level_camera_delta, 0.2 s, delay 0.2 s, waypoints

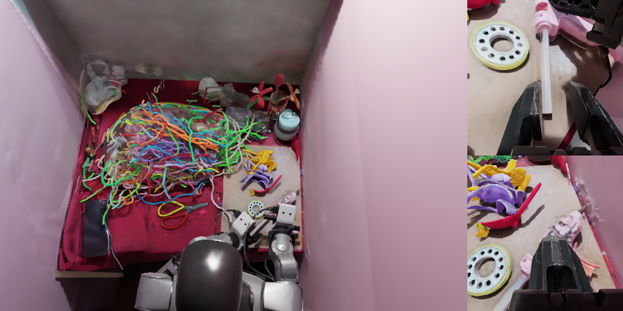R 171 1071 215, 14 52 84, 99 1 -17, 0. L 88 1086 136, 71 61 34, 62 -34 -70, 28. Camera 1108, 1 94 34, 100 -1 0

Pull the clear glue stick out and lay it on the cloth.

R499517491494499499500 L498506503501499502499
